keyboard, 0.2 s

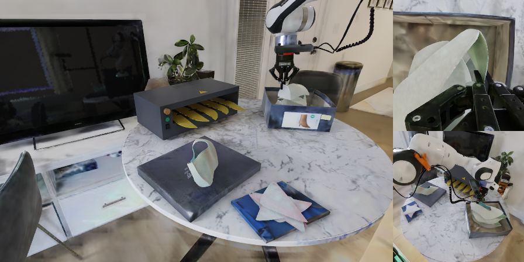R 397 267 973, 3 98 -18, -99 6 15, 7. Camera 445, -1 45 89, 100 2 0

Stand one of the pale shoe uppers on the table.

> r8 x6
